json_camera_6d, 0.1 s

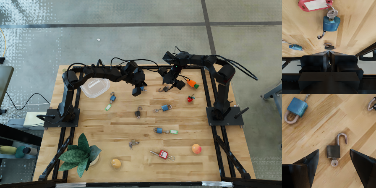R 171 -54 1108, -29 66 69, -71 -63 30, 52. L 30 -57 1102, 77 29 57, 3 -91 42, 0. Camera 1037, -1 -42 -91
{"right": {"position": [0.171, -0.054, 1.108], "rotation": [-0.636, 0.409, -0.654, -0.715, -0.631, 0.301], "gripper": 0.052}, "left": {"position": [0.030, -0.057, 1.102], "rotation": [-0.640, 0.301, 0.707, 0.034, -0.908, 0.417], "gripper": 0.000}}

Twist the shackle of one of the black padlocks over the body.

{"right": {"position": [0.171, -0.054, 1.109], "rotation": [-0.638, 0.408, -0.653, -0.713, -0.632, 0.302], "gripper": 0.053}, "left": {"position": [0.030, -0.059, 1.102], "rotation": [-0.638, 0.296, 0.711, 0.035, -0.911, 0.410], "gripper": 0.000}}
